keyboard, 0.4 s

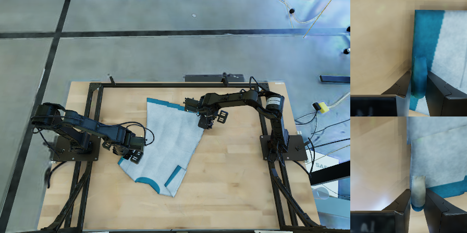R 189 1027 492, 19 91 37, -92 3 40, 12. L -234 1033 262, -7 99 -8, 90 3 -43, 12. Camera 1049, 1 91 41, 100 -1 0

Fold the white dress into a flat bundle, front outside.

R> a13 r1 w14 q4 x12 L> d3 s10 q3 x12
